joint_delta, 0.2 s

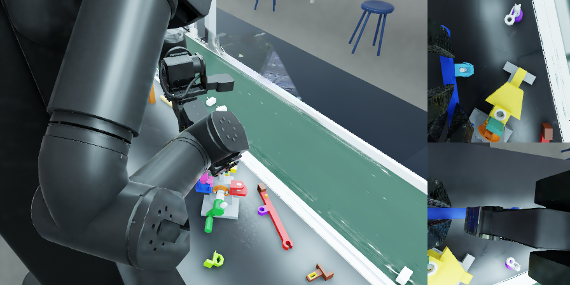R joints 40 -31 21 -128 37 21 52, 120 -82 90, 6 55 -83, 100 -9 1, 16. L joints -27 28 -81 -116 116 20 90, 140 -17 115, 0 -4 -100, -22 -97 4, 40. Camera -169 -601 717, 42 62 -66, 83 -56 0

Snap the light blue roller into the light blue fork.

R505506496498499505494484 L410587508436589621425505
